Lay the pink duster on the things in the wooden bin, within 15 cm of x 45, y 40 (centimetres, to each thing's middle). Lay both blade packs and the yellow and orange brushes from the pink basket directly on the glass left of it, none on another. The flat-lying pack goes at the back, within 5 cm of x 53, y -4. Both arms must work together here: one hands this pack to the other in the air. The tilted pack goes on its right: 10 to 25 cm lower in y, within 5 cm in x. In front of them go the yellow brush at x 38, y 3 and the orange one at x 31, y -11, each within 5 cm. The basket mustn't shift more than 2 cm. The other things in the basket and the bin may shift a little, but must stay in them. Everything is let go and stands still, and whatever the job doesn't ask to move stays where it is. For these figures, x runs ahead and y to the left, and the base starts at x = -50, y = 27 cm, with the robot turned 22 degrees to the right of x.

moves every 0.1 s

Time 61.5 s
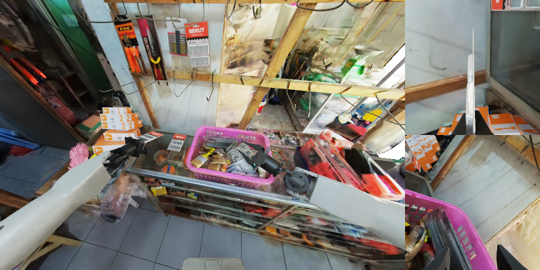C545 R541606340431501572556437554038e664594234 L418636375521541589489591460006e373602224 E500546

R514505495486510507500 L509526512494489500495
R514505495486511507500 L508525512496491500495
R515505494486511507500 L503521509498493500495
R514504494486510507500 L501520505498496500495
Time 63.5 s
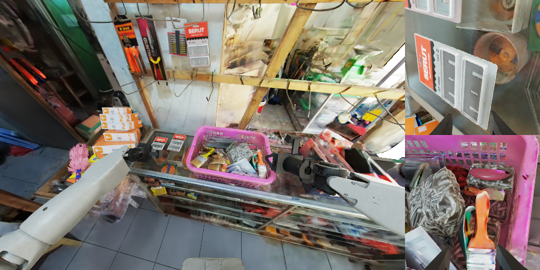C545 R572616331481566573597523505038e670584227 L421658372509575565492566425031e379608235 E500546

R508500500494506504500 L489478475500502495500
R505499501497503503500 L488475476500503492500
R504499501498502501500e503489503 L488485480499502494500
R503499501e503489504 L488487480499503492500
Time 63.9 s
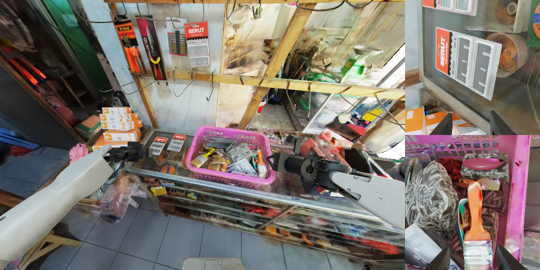C545 R574618330482570569597526499038e671582228 L417646366519572567497569427031e371598227 E500546

R502495504 L489481479500505488500
R502493505 L491487479499504490500
R501497503 L487488481499503491500
R501498502 L493493487499502493500
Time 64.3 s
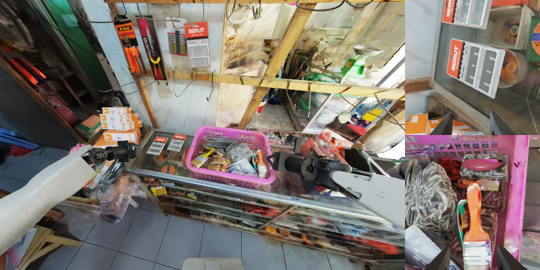C545 R574617330482570570597526499038e671581228 L414637361534565568505571429031e366589220 E500546

R500498501 L494493485499502493500
R500498501e502491503 L496496486499502493500
Re502490503 L496499488498502495500
R502495502 L505493486496502492500
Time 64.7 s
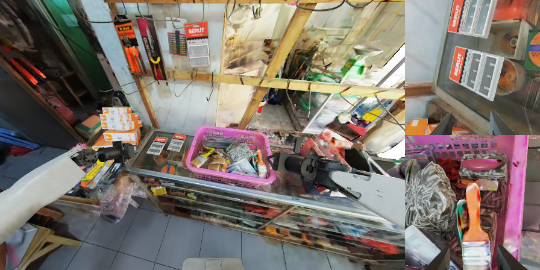C545 R574616331483569570597526498038e671579229 L414632357543561566510570429031e363583217 E500546

R500497501 L515483482496501485500
R499502498 L525487481494501486500e499497490
R499502498 L531496482491500488500e503509493
L535499484492499488500
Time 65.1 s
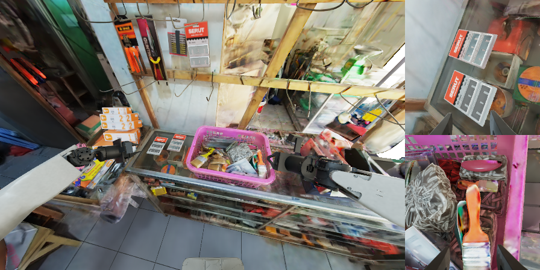C545 R574617331483569570597526498038e672579229 L423626352554557562522562425031e363582215 E500546

L536497487493498489500
Re502492502 L535495489492498490500
Re502491503 L536492490493499489500
R501496502 L524494494496499493500
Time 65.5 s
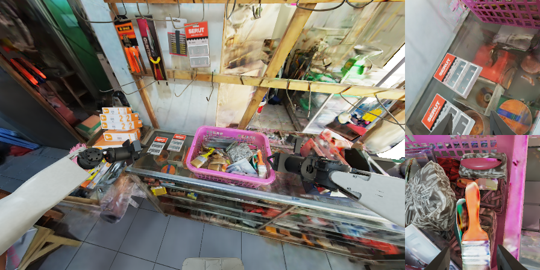C545 R574617331483569570597526498038e672577229 L437623348560554559532551420031e365588215 E500546

R500496502 L524496493495499493500
R499502499 L529495491493498491500
R499502498 L536491491493499489500
L526495493495500493500
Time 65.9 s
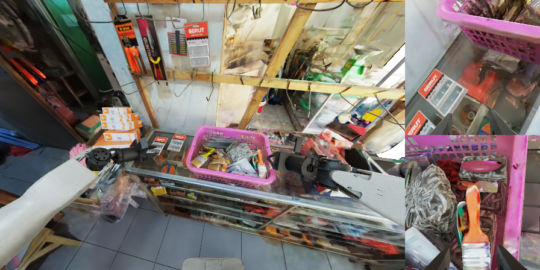C545 R574616331483569570597526498038e672577230 L448621345565551556539540418031e368594216 E500546

L524496494494498494500
L529495492492497494500
L537489490493498493500
Re502492502 L526491494496499495500
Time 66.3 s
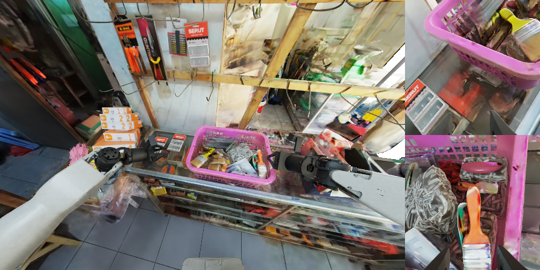C545 R574617331483569570597526498038e672577230 L460618342568551554545530416031e371600218 E500546

Re502491502 L525495494494498497500e512517507
R502495503 L528496493491495499500e514520511
R501496502 L537489491491496498500
R500502498 L529490492494498497500
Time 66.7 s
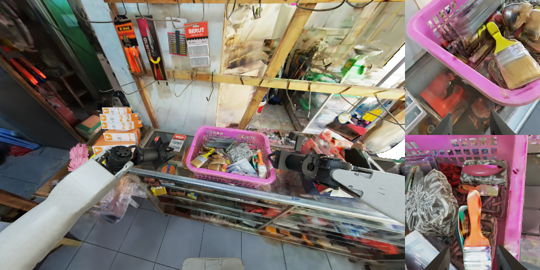C545 R574616331483569571597526499038e672575230 L471616339566555551550519415031e377608223 E500546

R500503498 L525491495494497500500
L528493494491495502500
L535490492490496501500
L528488495494498500500e509504524
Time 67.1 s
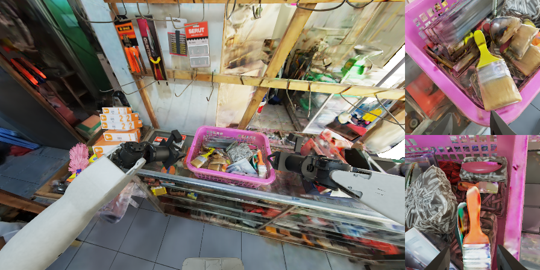C545 R574616331483569570597526498038e673575230 L482614337561562548555510417031e382613231 E500546

L522492496495498500500e493482525
L514494496495497502500
L511491499496497503500
L511491498496498502500e484462527
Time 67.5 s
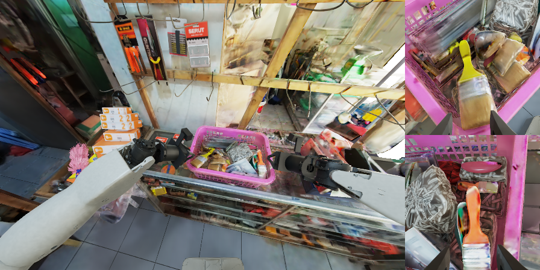C545 R574616331483569570597526498038e673575230 L489613335559566546558504419031e379606240 E500546

Re501493502 L509493499496498502500e486465524
Re501493503 L506494499497498502500e490472519
R501494503 L505493500e494478517
R500496502 L505493500499499501500
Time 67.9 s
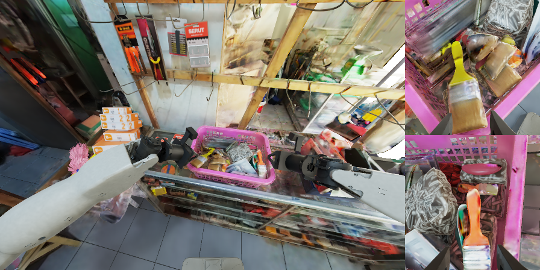C545 R574616331483569571597526499038e673573231 L493612334558569544559502419031e376598246 E500546

R499502499 L505495500498499501500
R499503498 L507499498497499501500e498486513
L506499498e496483512
L501494502
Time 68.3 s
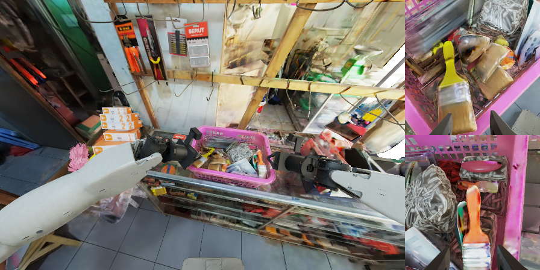C545 R574616331483569570597526499038e673573231 L496612333557570543560500420031e376594251 E500546

L496495504
L498501500
L499503499
L499503499
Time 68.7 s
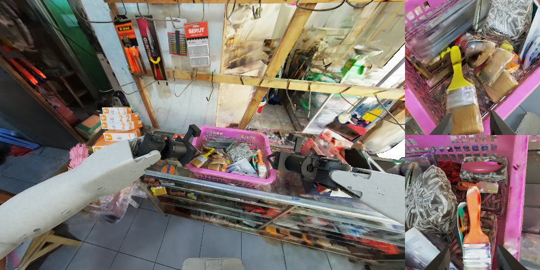C545 R574616331483569570597526499038e673574231 L495610334556570544560502420031e376593251 E500546

hold
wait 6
R499507509500501500496 L505510508498497502500
R496516518 L510520516496495503500
R493520522500501501495 L517524520495494504500e517501532
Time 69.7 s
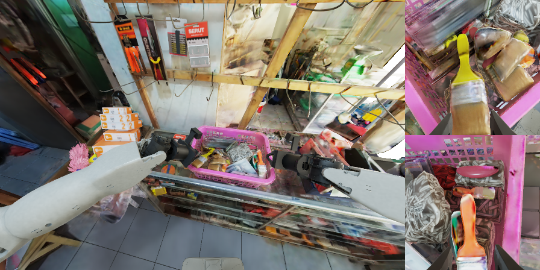C545 R575619334484569571597525497034e672577233 L494617337551574544565501424031e378594253 E500546

R491519520 L519517522497494504500e519497535
R494517519 L517514527498493504500
R494516518500501500500 L516515528498494504500
R494515517 L519520522496495503500e523503529
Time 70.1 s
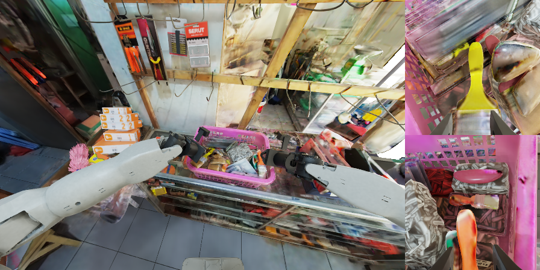C545 R573627342485569571596526495032e667586237 L500626346542578545572502430031e385596265 E500546

R493512514 L517521514495497503500e518498525
R495510512 L514512519499497503500
R495509512e495503510 L514512521500497503500
R497507509e497500508 L512516514498499502500e514493520
